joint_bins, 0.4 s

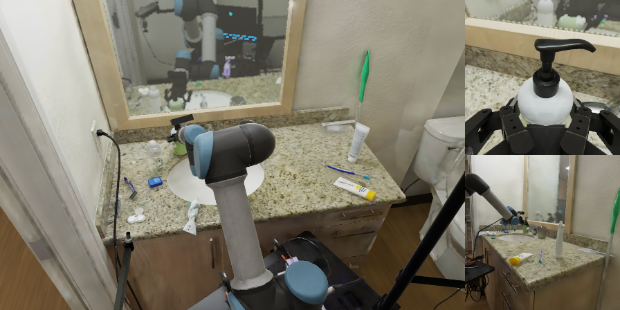R joints -202 -47 90 -188 -85 -4, 834 -166 95, 79 -22 -57, -27 -96 0, 63. Camera -204 453 995, 56 -51 -65, -67 -74 0

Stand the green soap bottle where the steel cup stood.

128 128 128 128 128 127 255
